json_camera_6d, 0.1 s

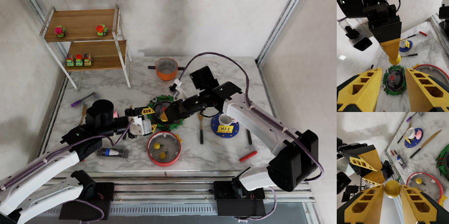R -8 16 682, -86 38 35, 34 -10 94, 29. L -55 25 667, 88 -16 45, 15 99 7, 41. Camera 850, 1 -50 -86
{"right": {"position": [-0.008, 0.016, 0.682], "rotation": [-0.391, -0.920, 0.039, 0.337, -0.103, 0.936], "gripper": 0.029}, "left": {"position": [-0.055, 0.025, 0.667], "rotation": [0.459, -0.001, -0.889, 0.145, 0.987, 0.074], "gripper": 0.041}}

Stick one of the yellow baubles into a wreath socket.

{"right": {"position": [-0.021, 0.009, 0.715], "rotation": [-0.307, -0.927, 0.215, 0.498, 0.036, 0.866], "gripper": 0.023}, "left": {"position": [-0.096, 0.037, 0.661], "rotation": [0.502, -0.089, -0.860, 0.182, 0.983, 0.004], "gripper": 0.042}}
